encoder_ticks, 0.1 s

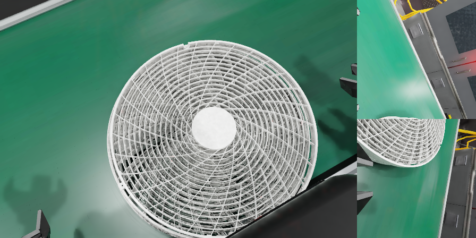R joints 40 -12 -50 -142 -9 47 58, 277 -428 200, 76 26 -59, 33 -94 2, 36. L joints 38 7 23 -145 -8 28 -38, 359 301 210, 89 -26 -38, -38 -88 -28, 107. Camera 167 50 836, 30 -16 -94, -47 -88 0
2507,1911,1475,435,1948,2584,2709,36,2477,2131,2309,402,1957,2363,1616,107

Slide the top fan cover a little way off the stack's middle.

2491,1908,1512,413,1959,2637,2664,0,2537,2164,2272,522,1908,2066,1673,107
